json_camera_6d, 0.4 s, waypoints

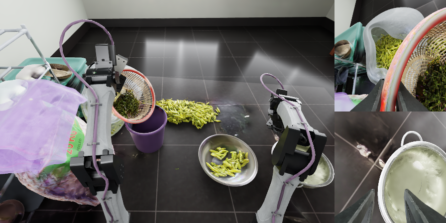R 560 100 831, 58 56 59, 51 32 -80, 38. L -232 -131 713, -28 -16 95, 86 39 32, 13. Camera 820, -1 -70 -71
{"right": {"position": [0.560, 0.100, 0.831], "rotation": [0.635, -0.766, 0.099, 0.507, 0.317, -0.801], "gripper": 0.038}, "left": {"position": [-0.232, -0.131, 0.713], "rotation": [0.419, -0.908, -0.028, 0.865, 0.390, 0.317], "gripper": 0.013}}

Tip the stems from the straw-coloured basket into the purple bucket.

{"right": {"position": [0.560, 0.100, 0.831], "rotation": [0.636, -0.765, 0.100, 0.507, 0.317, -0.801], "gripper": 0.039}, "left": {"position": [-0.214, -0.179, 0.708], "rotation": [0.730, -0.666, -0.152, 0.602, 0.521, 0.605], "gripper": 0.000}}
